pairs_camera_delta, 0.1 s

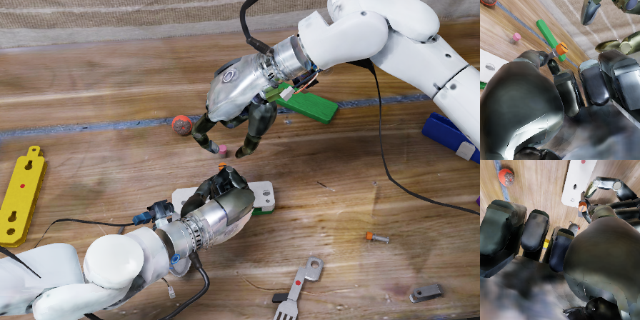R -19 -15 846, -7 72 69, 95 25 -17, 26, tips -9 -141 244, -9 -176 245, 5 -144 145, 30 -140 147, 46 -147 132. L -27 31 902, -6 -69 72, 100 -7 2, 3, tips -40 158 227, -40 170 226, -22 150 141, 1 149 140, 15 160 128. Camera 881, 0 -57 -82

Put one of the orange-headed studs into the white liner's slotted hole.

R: position x=-1 y=+5 z=+3 rotation rx=-0.4 ry=-0.2 rz=-0.4 grip=-1 little little_x=+0 little_y=+0 little_z=+0 | L: position x=+6 y=+1 z=-2 rotation rx=+0.8 ry=-0.7 rz=+1.0 grip=-3 thumb thumb_x=+0 thumb_y=+0 thumb_z=+0
